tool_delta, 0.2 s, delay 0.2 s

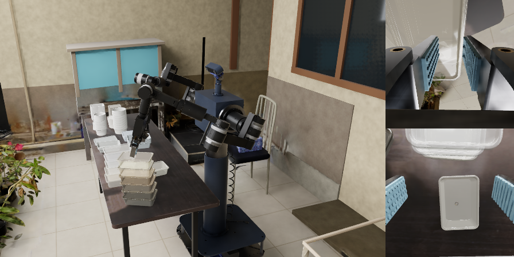R -309 746 1862, -21 97 -10, -42 0 91, 83. L -298 702 1566, -27 96 3, -11 0 -99, 25. Base. Camera 1009, 0 34 94, 100 0 0

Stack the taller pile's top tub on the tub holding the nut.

R574515457500512502501 L500516525500500500501 B500500500
